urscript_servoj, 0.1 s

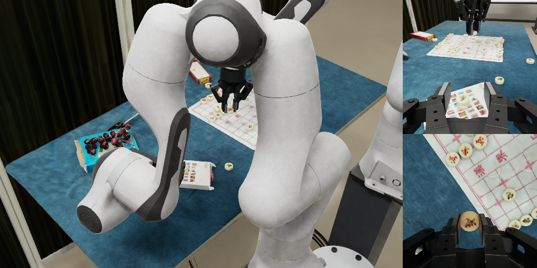R joints 12 4 14 -143 1 148 11, 427 -37 119, 1 3 -100, -52 -85 -3, 22. L joints -3 17 38 -149 -72 93 122, 364 253 120, 27 -91 -32, -96 -28 -1, 42. Camera -299 793 954, 54 -53 -65, -70 -72 0
servoj([0.2031, 0.0623, 0.2516, -2.4899, 0.0163, 2.5754, 0.1992]) # right
rq_move(188) # right
servoj([-0.0545, 0.2930, 0.6675, -2.6036, -1.2488, 1.6273, 2.1336]) # left
rq_move(130) # left

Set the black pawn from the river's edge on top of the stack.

servoj([0.2732, 0.1394, 0.3216, -2.3805, -0.0711, 2.5085, 0.0493]) # right
rq_move(255) # right
servoj([-0.0456, 0.3482, 0.6613, -2.5683, -1.2498, 1.5891, 2.1386]) # left
rq_move(129) # left
